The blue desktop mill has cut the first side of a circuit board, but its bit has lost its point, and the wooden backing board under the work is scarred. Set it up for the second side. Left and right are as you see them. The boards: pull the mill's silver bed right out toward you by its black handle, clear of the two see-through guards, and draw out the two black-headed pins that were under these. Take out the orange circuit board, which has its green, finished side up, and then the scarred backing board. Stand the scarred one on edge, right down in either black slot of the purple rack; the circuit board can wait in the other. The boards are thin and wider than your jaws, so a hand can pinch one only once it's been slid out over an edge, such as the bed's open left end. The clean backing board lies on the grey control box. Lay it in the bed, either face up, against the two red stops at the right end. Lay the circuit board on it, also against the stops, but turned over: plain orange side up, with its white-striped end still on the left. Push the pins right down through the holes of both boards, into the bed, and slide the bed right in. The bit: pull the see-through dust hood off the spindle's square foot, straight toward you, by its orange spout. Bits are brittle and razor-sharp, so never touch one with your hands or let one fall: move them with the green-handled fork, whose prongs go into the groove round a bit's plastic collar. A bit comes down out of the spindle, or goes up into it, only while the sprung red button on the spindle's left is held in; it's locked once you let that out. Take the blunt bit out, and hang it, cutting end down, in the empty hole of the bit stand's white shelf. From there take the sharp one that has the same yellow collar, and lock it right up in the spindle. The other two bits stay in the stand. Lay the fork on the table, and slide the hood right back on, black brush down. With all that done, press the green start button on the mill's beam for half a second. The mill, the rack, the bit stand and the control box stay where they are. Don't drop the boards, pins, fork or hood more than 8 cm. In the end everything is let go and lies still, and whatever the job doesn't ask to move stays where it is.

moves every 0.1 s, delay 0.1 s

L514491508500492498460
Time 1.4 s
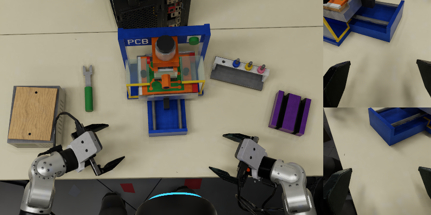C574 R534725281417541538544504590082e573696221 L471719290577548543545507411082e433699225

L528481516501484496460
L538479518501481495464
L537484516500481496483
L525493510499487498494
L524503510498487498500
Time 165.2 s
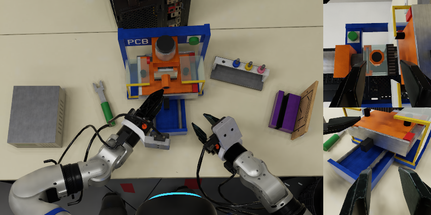C574 R521717300440530574579506562033e574695231 L500701313560503580497600499041e436688257

L496494506503498500500
L496494506503498500500
L496494506502498500500
L496494506
L496494506
L496494506502498500500
L496494505503498500500
L496494506503498500500
L497494505503498500500
L497494505
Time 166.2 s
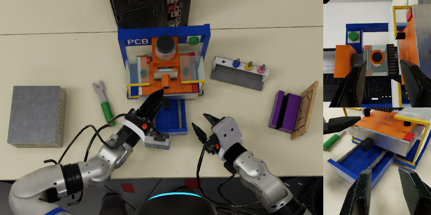C574 R521717300440530574579506562033e574695231 L500701313560503580497600499041e436688257

L496494505
L496494505
L496494505
L496494505
L496494506
L496494506
L497494505
L497495505
L497495505
L500494509
L503494514
L503494516
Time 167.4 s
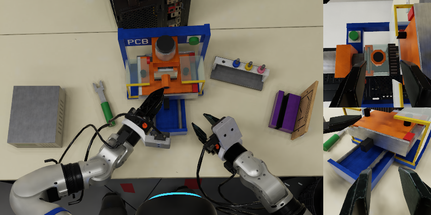C574 R521717300440530574579506562033e574695231 L500700314559502581497600500041e436688258

L500496512
L500496511
L501496511
L502495512
L501495512
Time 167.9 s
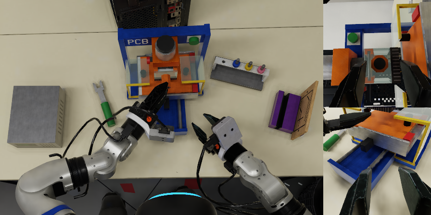C574 R521717300440530574579506562033e574695231 L502700317559502581496600500041e439688260

L501495512
L500495510
L498495508
L497495506
L498494505
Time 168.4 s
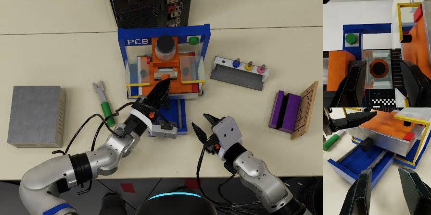C574 R521717300440530574579506562033e574695231 L504700319559502581496600500041e440688262

L497494505
L497494505
L498494505
L497494505
L497494505
L498494505
L497494505
L497494505
L498494505
L497494505
L497494505
L497494505
L497494505
L497494505
L498495505
L498496504
L498496504
L498497504
L498497504
L498497504
L498496504
L498496504
L498496503
Re508488506 L498496503
Re514476512 L498496503
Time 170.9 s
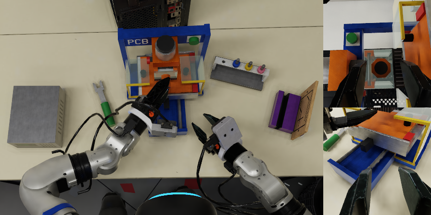C574 R521717300440530574579506562033e575694232 L503700320559502581496600500041e440688262

Re515468518 L498496503
R498501499e511469520 L499496503
R499502499e508469522 L499497503
R500503498498501502500e504469524 L499498503
R501505498497501502500e500470525 L499498502
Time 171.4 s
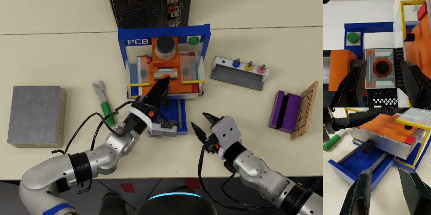C574 R520716300439530573578504563033e580683239 L503699320559502581496600501041e440688262

R503507497497501501500e497472526 L499498503
R505510496496502500500e493474527 L499498502
R507512494496502500500e493480522 L499498502
R509514494495503499500 L499498502
R508513495496503499500 L499498502
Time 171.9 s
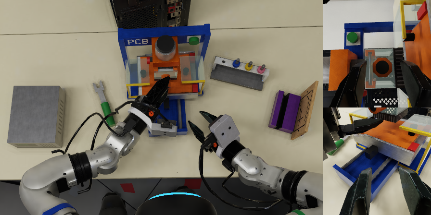C574 R519715300437528572576505564033e578670252 L503699320558502581496600501041e440688262

R504505499 L499498502
R502500502 L499498502
R502500502 L499499502
R502499502
R502499502
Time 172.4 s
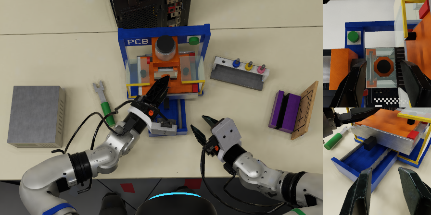C574 R520718298438530573577507563033e577669253 L503699321558501581497600501041e440688262

R502499502
R502499502
R502499502
R502499502
R502499502
R501499502
R501499502
R500499502
R500499502
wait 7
L500500500500500500460
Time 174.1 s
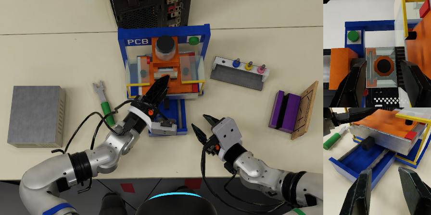C574 R521718299439530573578506562033e577669253 L503699321558501582497600501041e440688262

L500500500500500500460
L500500500500500500473
L500500500500500500480
L500500500500500500480
L500500500500500500480
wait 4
L500500489
L501500479
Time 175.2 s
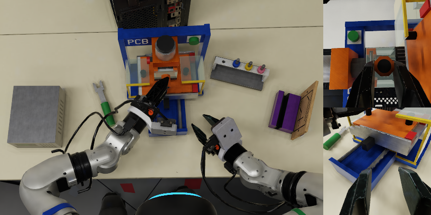C574 R521718299439530573578506563033e577669253 L503699321558501582497600501020e440688262

L502499471
L502499470
L501499469
L501499469
L491499471501499500490
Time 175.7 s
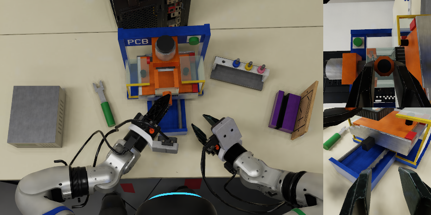C574 R521718299439530573578506563033e577669253 L504699309558502582497600500020e437689258

L482499473501498500490
L470499479501497500490
L466497485501497499490
L464497489500497499490
L465497490500497498490
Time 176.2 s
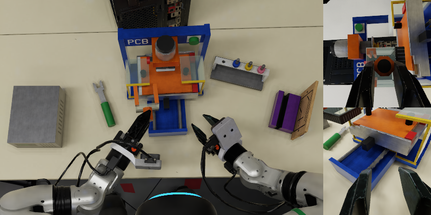C574 R521718299439530573578506563033e577669253 L491699301552502585494600501020e430685249

L465498490500496498490
L466499491500496497490
L465500494499495497490
L462502497499493498490
L464504499499492499490
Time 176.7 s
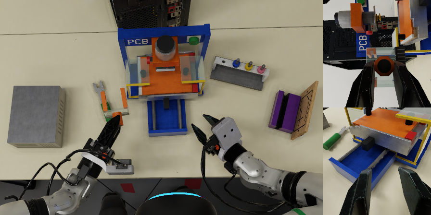C574 R521718299439530573578506563033e577669253 L474698298545500589496600502020e424674239

L463505499499491499490
L460506499499489499490
L464507498499489499490
L463508498498487499490
L459508497498486500490
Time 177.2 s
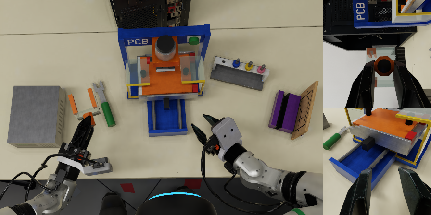C574 R521718299439530573578506563033e577669253 L460699298534499594497600502020e423667235

L462508497497487501490
R486497500500504504500 L464508497498487501490
R471494501499508508500 L463508497498487501490
R463491500499509511500 L461509497498487501490
R464492501499510511500 L461509496498487501490
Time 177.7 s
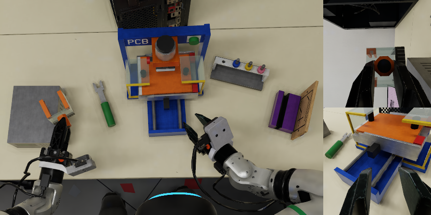C574 R514716300442527576581512558033e574673257 L444701298514500599497600501020e423665234

R465492502500511511500 L461510495498488501490
R466491502500510510500 L462509495498488501490
R467491503500511510500 L473511495498492501490
R466492504500511509500 L483513495498495502490
R465493504500511509500 L489514495498497502490
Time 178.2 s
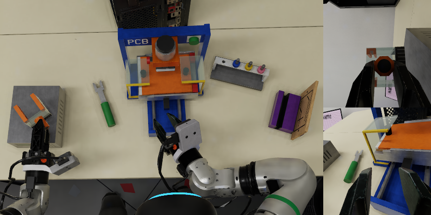C574 R496713300450520584586527544033e562685265 L432703297500499600498600501020e423665233

R467499507499509502500 L492514495497498502490
R467504509498507496500 L494514495497499502490
R467508510497506492500 L495514495497499502490
R468512510496503486500 L495511495497499502490
R469517511495501481500 L495508494498499502490
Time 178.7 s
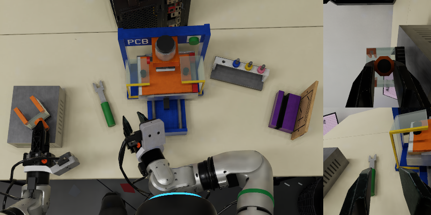C574 R478713302459523588590528534033e543691270 L431707297499500600499600500020e423669233

R471520511494499478500 L495506494498499502490
R472521510493498478500 L496506495498499502490
R484514508495499485500 L496505495497500502490
R490517506496500490500 L496505495497500502522
R492519504498500493500 L496505495497500502522
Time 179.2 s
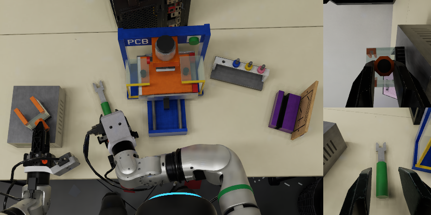C574 R467721305466540585593505535033e528688272 L431708297499499600499600501022e423669233

R492516503499499495500 L495505495498499503518
R498510503500499496500 L495508495496499502500
R499504500 L495510495495499502500
R499502499 L495510488495499502500
R498501498 L495510484495499502500
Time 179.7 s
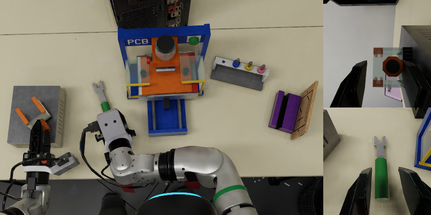C574 R465726307469543584594501534033e524689271 L431706297499497600499600503040e423669233

R498500498 L495510481495499502500
R499500499 L497509483495499501500
R498501499 L497508484496499501500
R498500498 L497506485497499501500
L496506485497499502500
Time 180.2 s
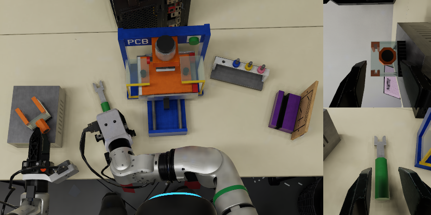C574 R465726307469543584594501535033e524689271 L431707293498499600499600501041e423668232

R498500498 L496506485497499502500
R498500498 L497506488496500502500
R498500498 L497506491496500502500
R498500498 L497506493496500502500
R498500498 L497507493496499501500
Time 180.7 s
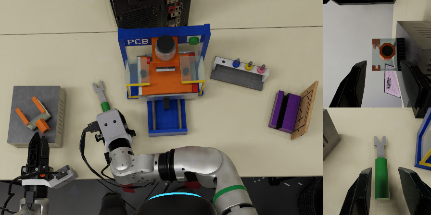C574 R465726307469543584594501535033e524689271 L431707290499498600498600501041e423667232

R498500498 L497507493496499501500
R498500498 L496507493497499501500
R498500499 L496507493497499502500
L496507493496499502500
L496507493496499502500
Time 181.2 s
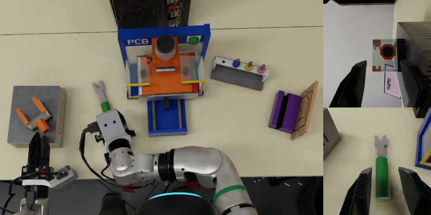C574 R465726306468544584594500535033e524689271 L431707290499498600498600502041e423667232

L496507493496499502500
L496508493496499502500
L496508493496499501500
L496507493496499501500
L496507493496499501500
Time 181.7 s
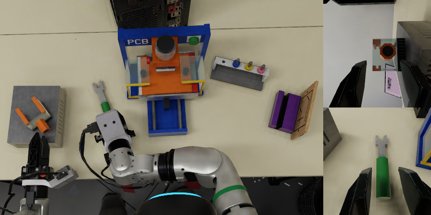C574 R465726306468543584594500535033e524689271 L431707290499498600498600502041e423667232

L496507494496499502500
L496507494496499502500
L496507493496499502500
L496507494496499501500
L496507494496499501500
L496507494496499501500
L496507494496499502500
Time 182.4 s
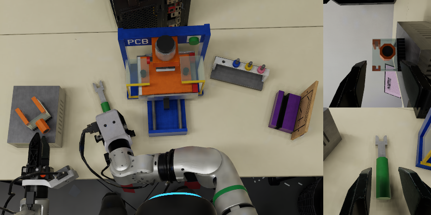C574 R465726306468543584594500535033e524689271 L431707290499498600498600502041e423667232

L496507494496499502500
L497506495497499501500
L497505495497500501500
L497505495497500501500
L497505495497500501500
L497505495497499502500
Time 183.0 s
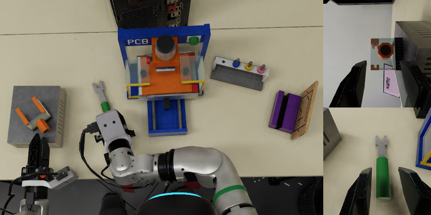C574 R465726306468543584594500535033e524689271 L431708290499499600498600501041e423667232

L497505495497499502500
R500506501 L497505496498499502500
R499511503 L497504496
R498516504499501501500 L497504496
R499517505 L497504496
